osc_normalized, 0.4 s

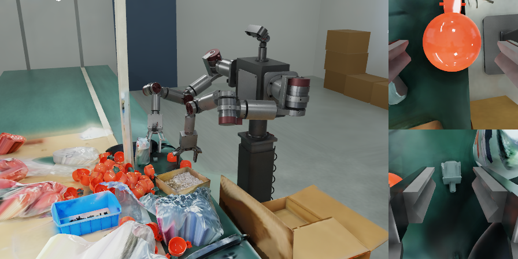R 513 -120 62, 15 40 -91, 94 -35 0, 37. L 383 31 34, -3 -31 -95, -100 7 1, 79. Camera 940 1676 854, -32 -88 -34, -94 34 0

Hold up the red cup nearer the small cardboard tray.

[-0.003, 0.012, -0.090, 0.001, 0.003, -0.040, 0.11, -0.001, -0.017, -0.051, 0.000, 0.000, 0.000, -0.88]
